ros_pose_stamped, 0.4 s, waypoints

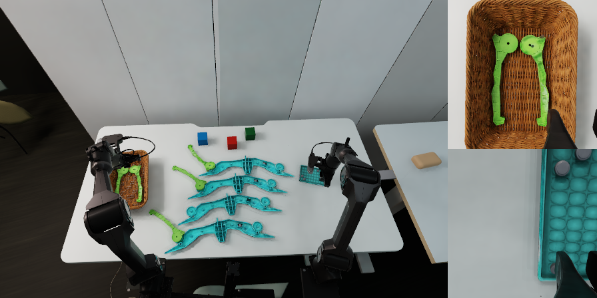R 377 -422 34, 0 1 -100, 95 -32 -1, 20. L 390 430 224, 32 3 -95, 12 -99 1, 30. Camera -147 49 1095, 56 -2 -83, -6 -100 -2
right_pose: {position: {x: 0.3767, y: -0.4222, z: 0.0344}, orientation: {x: -0.811, y: -0.585, z: -0.002, w: 0.006}}
right_gripper: {position: 0.0200}
left_pose: {position: {x: 0.3898, y: 0.4301, z: 0.2240}, orientation: {x: -0.984, y: -0.061, z: -0.165, w: 0.007}}
left_gripper: {position: 0.0304}

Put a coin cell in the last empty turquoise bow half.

right_pose: {position: {x: 0.3667, y: -0.4377, z: 0.0423}, orientation: {x: -0.808, y: -0.590, z: -0.002, w: -0.002}}
right_gripper: {position: 0.0193}
left_pose: {position: {x: 0.3805, y: 0.4389, z: 0.2322}, orientation: {x: -0.982, y: -0.052, z: -0.181, w: 0.008}}
left_gripper: {position: 0.0315}
